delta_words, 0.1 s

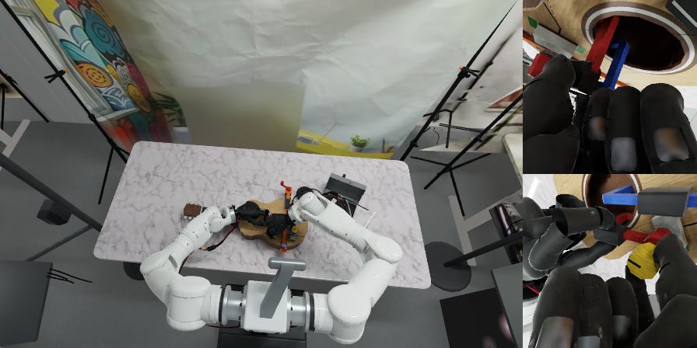R 60 1269 447, 0 100 -1, 97 1 26, 25, tips 19 -136 208, 31 -155 193, 12 -122 113, 25 -126 115, 25 -115 98. L 15 1296 483, 64 54 -54, 64 2 77, 15, tips -8 153 187, 1 165 190, -9 130 109, -4 126 98, 9 126 85. Camera 1416, 0 87 50, 100 0 0

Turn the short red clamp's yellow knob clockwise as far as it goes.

R up 1 near 2 tipaway 1 cw 13 close 25 L right 0 close 15t500501500i500501500r500500500
